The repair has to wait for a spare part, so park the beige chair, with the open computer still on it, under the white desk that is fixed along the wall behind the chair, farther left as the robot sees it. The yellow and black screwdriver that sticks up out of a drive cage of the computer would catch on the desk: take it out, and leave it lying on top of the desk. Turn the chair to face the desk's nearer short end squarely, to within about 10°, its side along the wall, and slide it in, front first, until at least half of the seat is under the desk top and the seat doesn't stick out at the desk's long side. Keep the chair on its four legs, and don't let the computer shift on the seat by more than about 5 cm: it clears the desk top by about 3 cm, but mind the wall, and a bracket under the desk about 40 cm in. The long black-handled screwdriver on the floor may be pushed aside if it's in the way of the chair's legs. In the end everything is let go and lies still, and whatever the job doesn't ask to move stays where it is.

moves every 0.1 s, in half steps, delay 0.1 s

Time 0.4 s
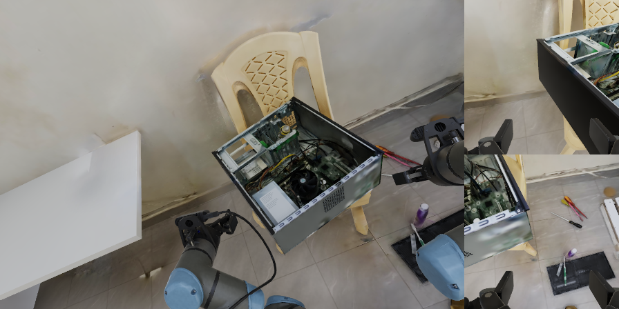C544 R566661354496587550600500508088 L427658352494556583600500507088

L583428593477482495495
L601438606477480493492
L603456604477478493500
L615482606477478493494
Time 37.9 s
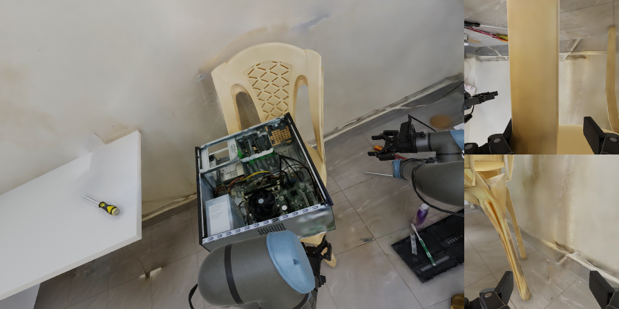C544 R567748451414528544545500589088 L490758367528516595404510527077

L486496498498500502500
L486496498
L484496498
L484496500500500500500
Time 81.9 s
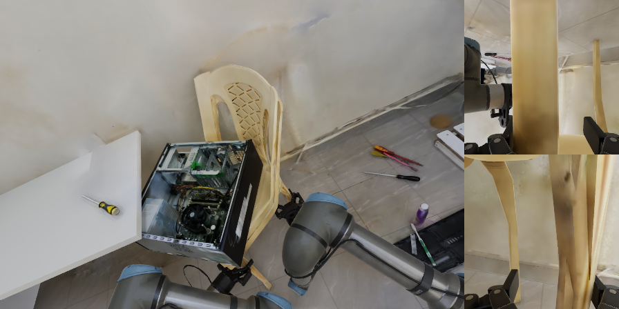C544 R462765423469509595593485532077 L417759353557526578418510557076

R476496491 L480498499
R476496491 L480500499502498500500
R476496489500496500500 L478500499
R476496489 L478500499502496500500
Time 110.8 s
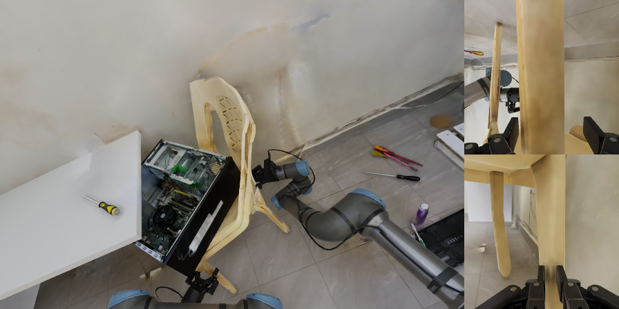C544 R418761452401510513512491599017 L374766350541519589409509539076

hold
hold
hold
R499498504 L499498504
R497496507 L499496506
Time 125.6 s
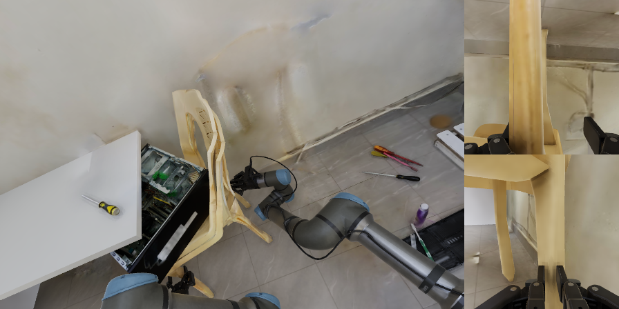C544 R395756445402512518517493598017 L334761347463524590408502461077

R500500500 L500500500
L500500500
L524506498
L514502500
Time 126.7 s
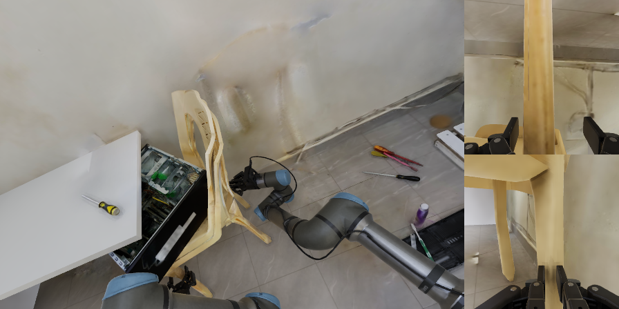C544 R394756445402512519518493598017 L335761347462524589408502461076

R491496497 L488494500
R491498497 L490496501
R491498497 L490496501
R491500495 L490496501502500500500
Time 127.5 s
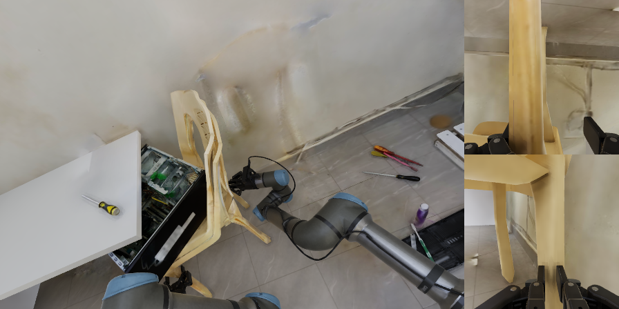C544 R393755445402511519518493598017 L331760347463523590408503461077

R487500492 L480496499
R484498490 L477494497500498502500
R486496490 L477494497
R500500500 L500500500500500500500
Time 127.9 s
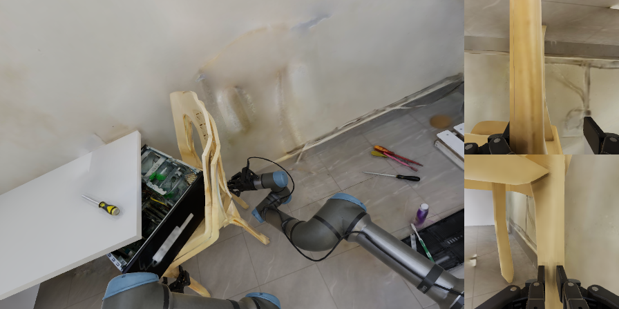C544 R392755444403511520520493598017 L329759347462523590408502461076

L500500500
L522508499
R500510500 L512506500
R500510500 L508502499
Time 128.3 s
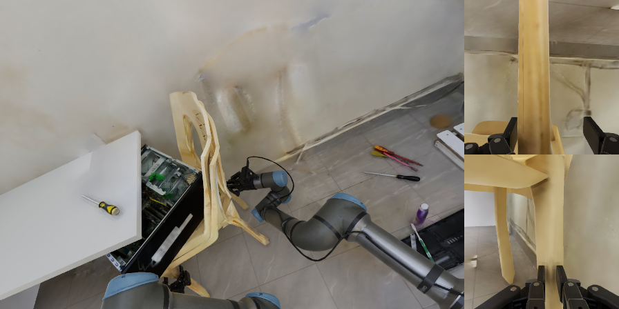C544 R391754444403511520519492598017 L330759347462523590408502461076

R500508500
R500506500
R500506500
R502512502 L502508500
R506516501 L502514498
R509528503 L503528495
R510538502 L505536493498498500500
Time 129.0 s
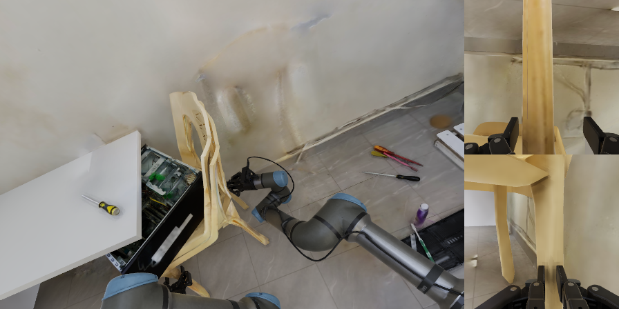C544 R392755444403511520519492598017 L331761347462523590408502461076

R510544502500498500500 L507540493
R511546504 L505538491
R500500500500500500500 L500500500
R500500500500500500500 L500500500
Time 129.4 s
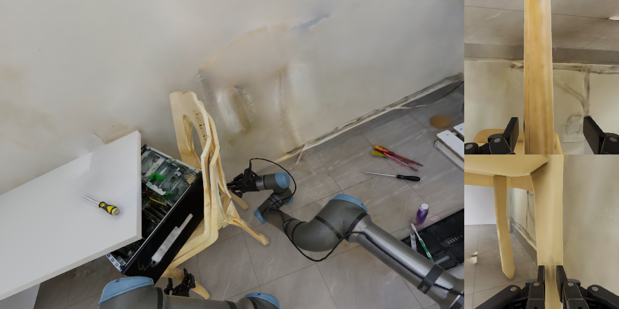C544 R393759445402511519519492598017 L331767345461524589408501460076

R493478493 L500496502
R491474497 L500510498
R495490497
hold
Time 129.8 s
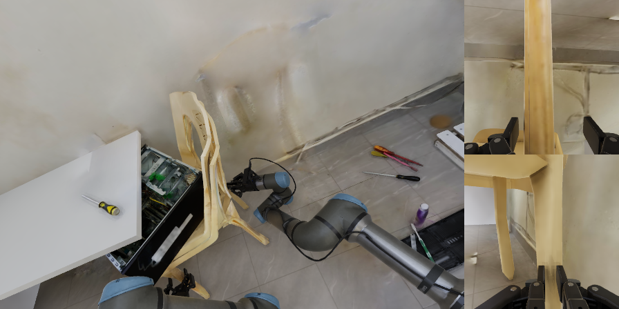C544 R393758445403511520519492598017 L331766346461524589408502460076

hold
R498496500
R498496500
R494494499 L494498499
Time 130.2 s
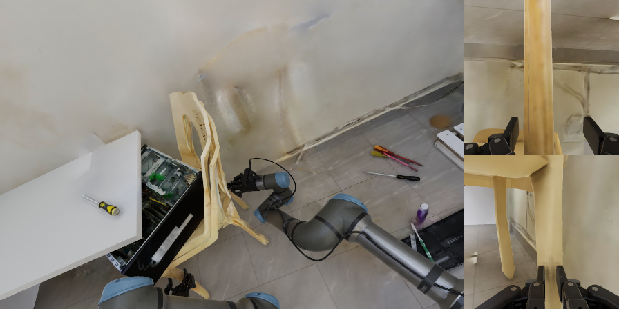C544 R393758444403511520519493598017 L331766346461524589408502460076

R491494497 L488496498
R489494496 L486496498
R491494497 L490496500
R491496497 L492498501
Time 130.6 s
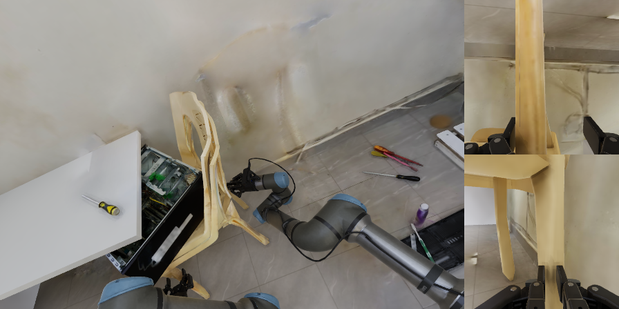C544 R392757444403511520519493598017 L330765345461524589408502460076

R491496497 L490498501
R491498495 L488496502
R491500495 L488496500
R489498494 L484496498
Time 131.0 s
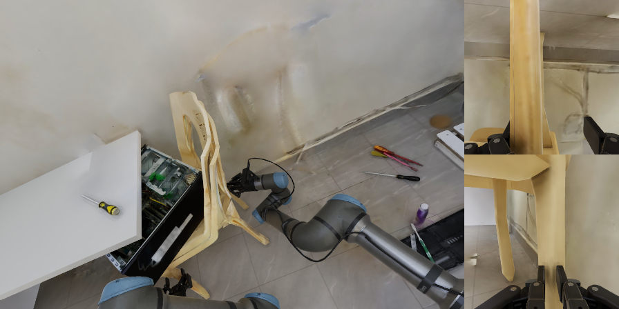C544 R391757444403511520519492598017 L328765346462524589408502460077

R487498492 L482496499
R487498492 L478496499
R485498492 L478494499
R485498492500502500500 L478494499
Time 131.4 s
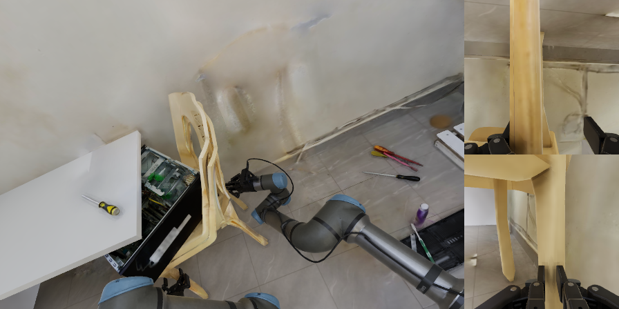C544 R390757443403511520519493598017 L326764346462524589408502460077

R500500500500500500500 L500500500
R500500500 L500500500
L518506499
R498506500 L512504498
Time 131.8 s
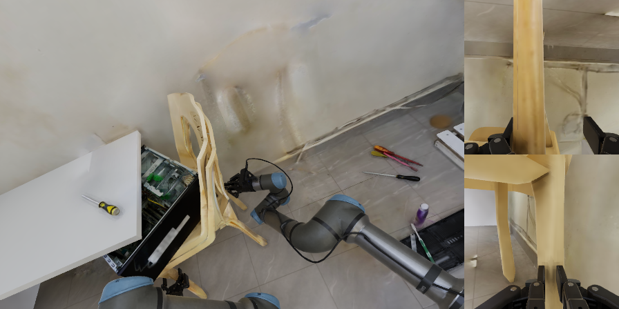C544 R389755443403511520519492598017 L326764346462524589408502460076

R500508500 L506500499
R500508500
R500508500
R500508500
R498508498 L496496501
R496508499 L492494499
R494508499 L488494500
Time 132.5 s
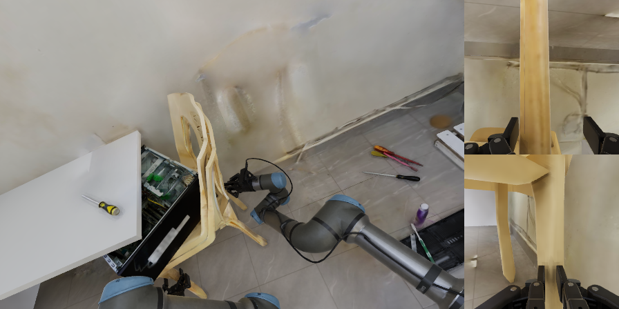C544 R389755443403511520519492598017 L327764346461524589408502460076

R491508497 L488494500
R491508497500502498500 L490496501
R493508495 L492498501
R491508495 L488496502
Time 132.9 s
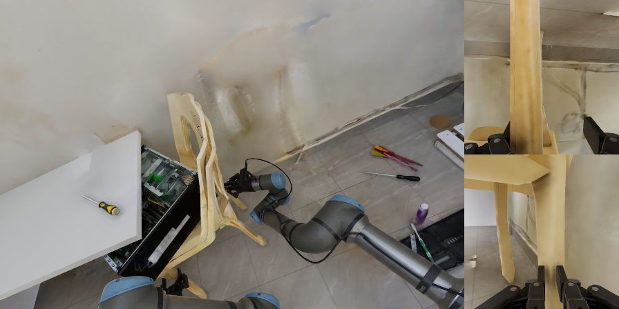C544 R389755443403511520519492598017 L325764346461524589408502460076

R489508494 L486496500
R487506492 L482496499
R500500500 L500500500
R500500500 L500500500
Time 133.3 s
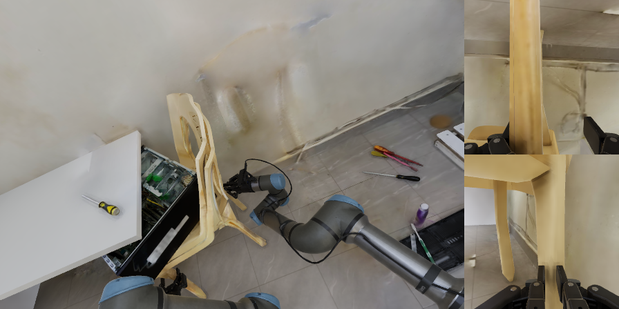C544 R388756443403512521520492598017 L323763346462524589408502460077

R504502499 L514504500
L508502501
L508502501
hold
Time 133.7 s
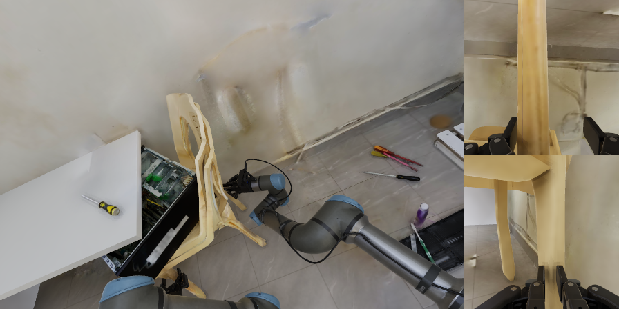C544 R388756443403512521520492598017 L325763346461524589408502460076

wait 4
R498500500 L496498501
R496498499 L494496501
R494496499 L490496500
R493500497 L490496500
R493498497 L488498500
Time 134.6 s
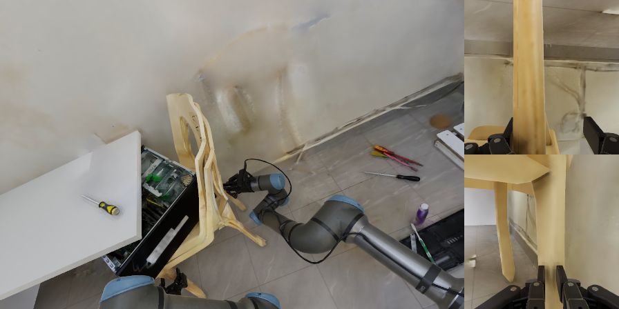C544 R388755443403512521520492598017 L323762346461524589408502460076

R493498495 L490498501
R491498493 L486500500
R489498494 L484498498
R487498492500502500500 L482498499
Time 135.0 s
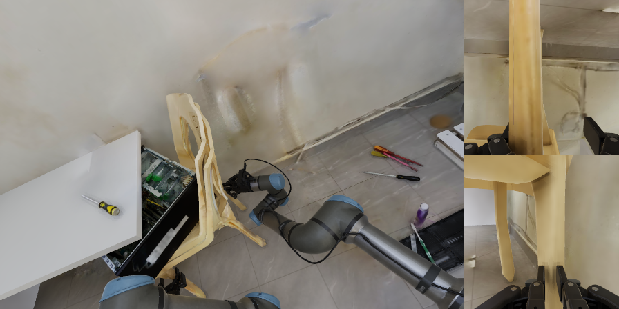C544 R387755443403512521520492598017 L322762346462524589408502460077

R487496494 L482498499
R487498494 L480498499
R487496492 L480498499
R487496492 L480498499
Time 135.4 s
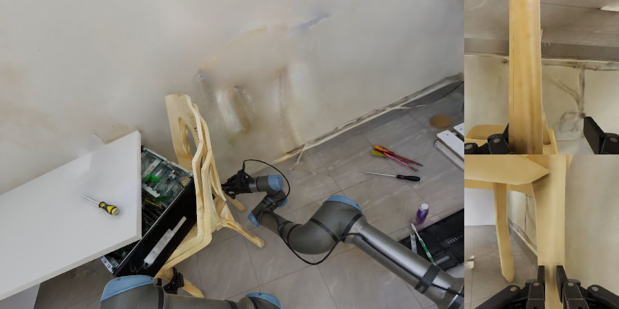C544 R386755442403512522521492597017 L320761347462524589408502460077

R487498492 L480498499
R487496492 L478498499
R487496492 L478498499
R487496492 L478498499
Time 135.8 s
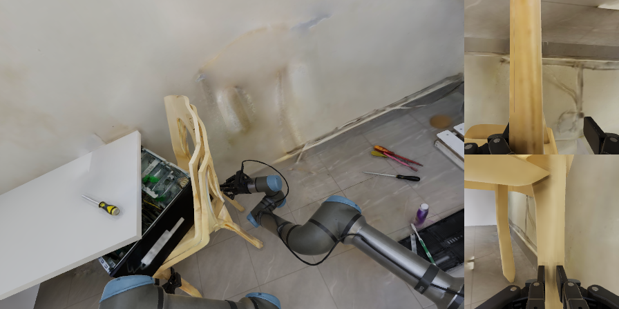C544 R384754442403512522521492597017 L317761347462524589408502460077

R485496492 L478498499
R485496492 L478498499
R485496492498502500500 L478498499
R487498492 L478498499
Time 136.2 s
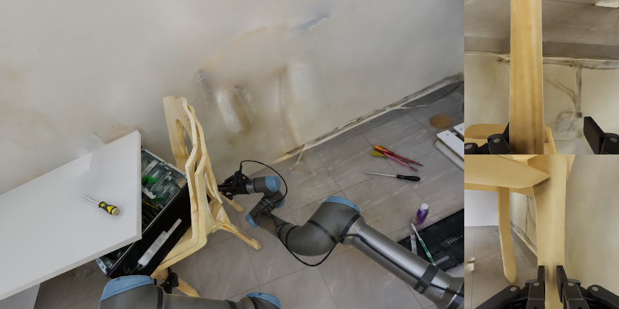C544 R382754441403512522522492597017 L314760347462524589408502460077

R487496492 L478496499
R487496492 L478496499
R487496492 L478496499
R485496492 L478498499
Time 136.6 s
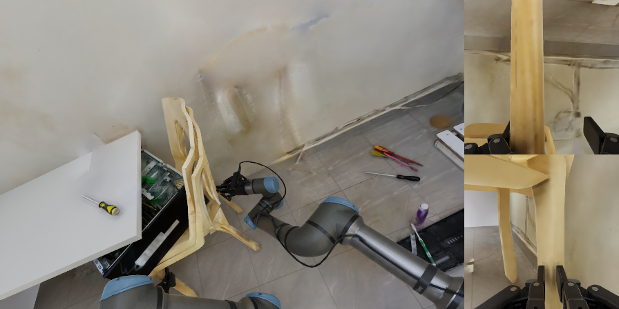C544 R381753440403512523523493597017 L311759347462524589408502460077

R485496492 L478498499
R485494492 L478498499
R487498492 L478498499
R487498492 L480498499500500502500
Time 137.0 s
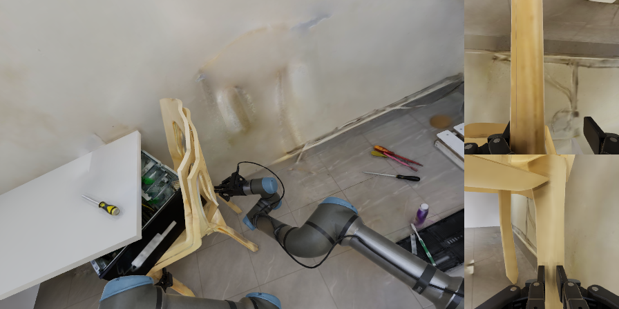C544 R379753439403512523523493597017 L308758348462524589408502460077

R489498492 L482498499
R491498493 L488500498
R493500495 L491502497
R495498497 L495502497
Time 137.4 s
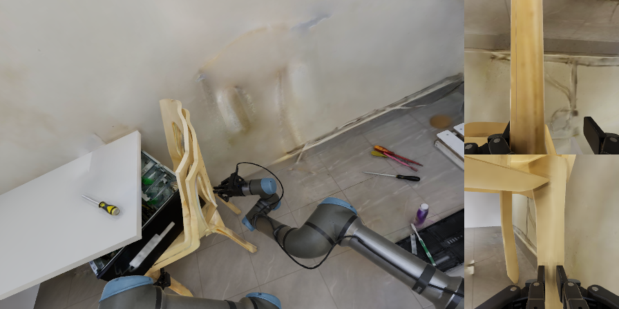C544 R378753439404512523523493597017 L306758348462523590408501461077

R495498497 L495502497
R495500497 L495502497
R495500497 L495502497
R495500497 L495502497
R495502495 L495502497
R495502495 L495502497
R495502497 L495502497
R495502497 L495502497
R495502497 L495502497
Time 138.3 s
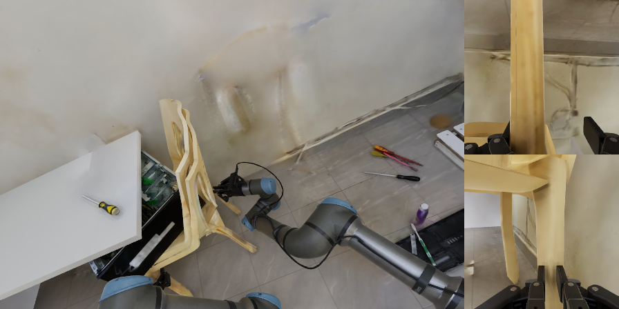C544 R378752439403512523523493597017 L306758348462523590408501461077

R497504494 L495502497
R497504494 L495502497
R503504495 L504502497
R508502497 L512502500
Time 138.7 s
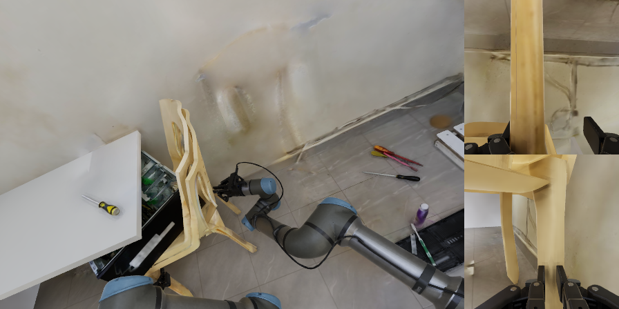C544 R378752439403512523523493597017 L306758348462523590408501461076

R524502500 L526498488500498500510
R541500506 L537492478500498500510
R560498507 L543486451500500500511
R570498506 L541482435
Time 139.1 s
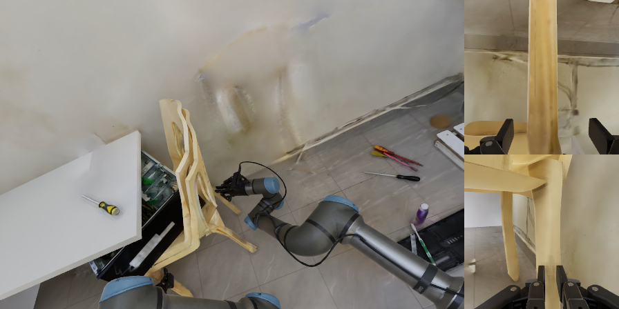C544 R383752439403512523522493597017 L311757345461523589408501460086

R566498506 L533482426
R555500506 L530482433
R535500505 L521488450
R523500503 L515490465
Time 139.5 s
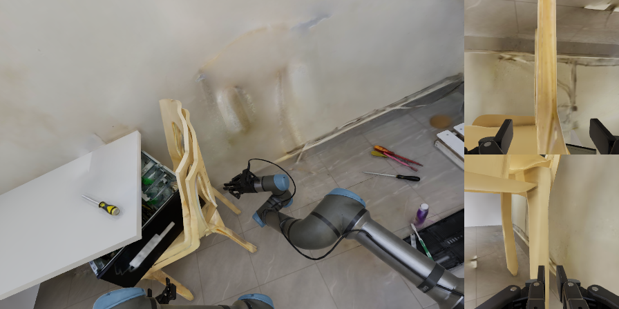C544 R394752440403512523522493597017 L317754333461523589408501460087

R508500501 L506496485
L503500493
hold
hold
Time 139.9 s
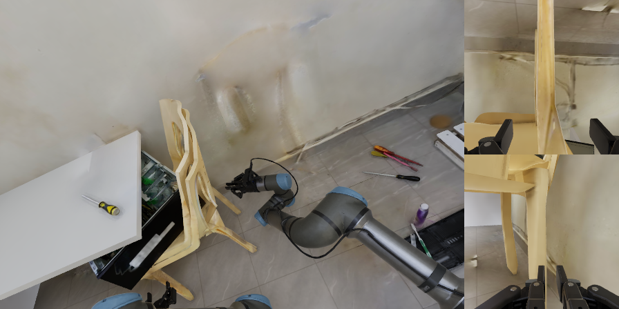C544 R396752440403512523522493597017 L318753330461523589408501460087

hold
hold
hold
hold
